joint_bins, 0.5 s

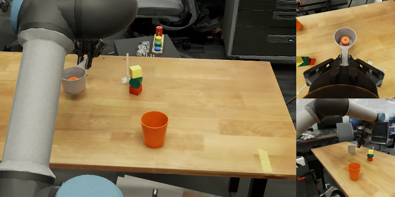R joints -177 -35 45 -71 -82 193, 695 198 87, -49 11 -86, 22 98 0, 18. Camera -432 -143 757, 81 9 -58, 11 -99 0

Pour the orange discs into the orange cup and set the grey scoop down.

119 107 155 108 131 102 1
